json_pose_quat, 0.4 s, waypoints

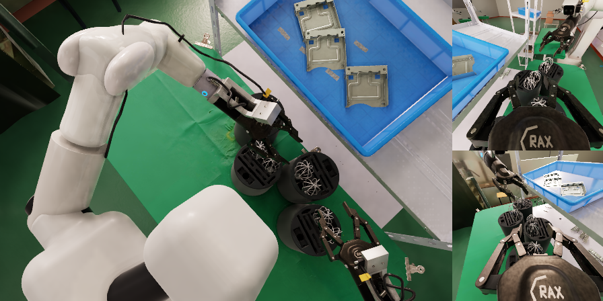R 449 -181 333, 39 85 -36, 91 -42 -1, 66. L 476 -5 342, 25 -89 -39, -96 -28 2, 66. Camera 240 -7 1109, 14 15 -98, 75 -66 0
{"right": {"position": [0.449, -0.181, 0.333], "rotation": [0.309, -0.697, -0.441, -0.473], "gripper": 0.066}, "left": {"position": [0.476, -0.005, 0.342], "rotation": [0.339, 0.671, -0.495, 0.436], "gripper": 0.066}}

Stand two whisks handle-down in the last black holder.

{"right": {"position": [0.447, -0.190, 0.340], "rotation": [0.304, -0.699, -0.441, -0.475]}, "left": {"position": [0.474, 0.002, 0.350], "rotation": [0.336, 0.673, -0.497, 0.433]}}
